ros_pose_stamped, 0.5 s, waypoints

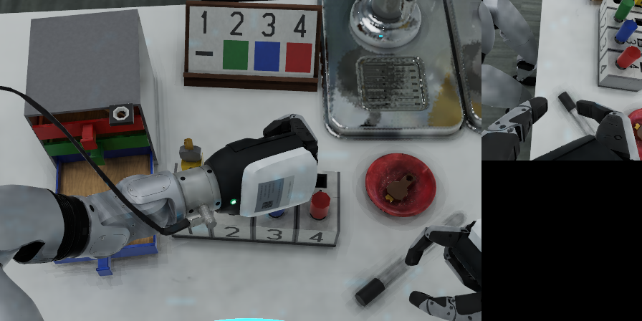R 217 -184 130, 2 70 -72, 99 6 9, 31, tips 11 109 169, 8 161 177, -1 112 105, -22 117 102, -41 128 102. L 388 -26 150, 78 -4 -62, -6 -100 -1, 10, tips 13 119 159, 19 150 172, 17 111 102, 38 117 97, 57 126 94. Camera -18 -4 843, 48 3 -88, 2 -100 -3
right_pose: {position: {x: 0.2173, y: -0.1844, z: 0.1300}, orientation: {x: -0.623, y: -0.685, z: -0.287, w: 0.244}}
right_gripper: {position: 0.0308}
right_thumb: {thumb_x: 0.0113, thumb_y: 0.1094, thumb_z: 0.1692}
right_index: {index_x: 0.0075, index_y: 0.1611, index_z: 0.1767}
right_middle: {middle_x: -0.0012, middle_y: 0.1121, middle_z: 0.1045}
right_ring: {ring_x: -0.0220, ring_y: 0.1170, ring_z: 0.1019}
right_little: {little_x: -0.0411, little_y: 0.1276, little_z: 0.1022}
left_pose: {position: {x: 0.3875, y: -0.0262, z: 0.1498}, orientation: {x: 0.901, y: -0.030, z: 0.433, w: 0.007}}
left_gripper: {position: 0.0097}
left_thumb: {thumb_x: 0.0132, thumb_y: 0.1191, thumb_z: 0.1590}
left_index: {index_x: 0.0195, index_y: 0.1503, index_z: 0.1722}
left_middle: {middle_x: 0.0170, middle_y: 0.1115, middle_z: 0.1017}
left_ring: {ring_x: 0.0378, ring_y: 0.1172, ring_z: 0.0968}
left_little: {little_x: 0.0571, little_y: 0.1256, little_z: 0.0936}

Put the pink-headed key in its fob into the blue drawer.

right_pose: {position: {x: 0.2177, y: -0.1844, z: 0.1297}, orientation: {x: -0.624, y: -0.685, z: -0.287, w: 0.244}}
right_gripper: {position: 0.0364}
right_thumb: {thumb_x: 0.0113, thumb_y: 0.1100, thumb_z: 0.1690}
right_index: {index_x: 0.0075, index_y: 0.1601, index_z: 0.1764}
right_ring: {ring_x: -0.0219, ring_y: 0.1170, ring_z: 0.1017}
right_little: {little_x: -0.0411, little_y: 0.1276, little_z: 0.1021}
left_pose: {position: {x: 0.3827, y: -0.0065, z: 0.2403}, orientation: {x: 0.912, y: 0.062, z: 0.404, w: 0.039}}
left_gripper: {position: 0.0000}
left_thumb: {thumb_x: 0.0132, thumb_y: 0.1191, thumb_z: 0.1591}
left_little: {little_x: 0.0570, little_y: 0.1256, little_z: 0.0935}
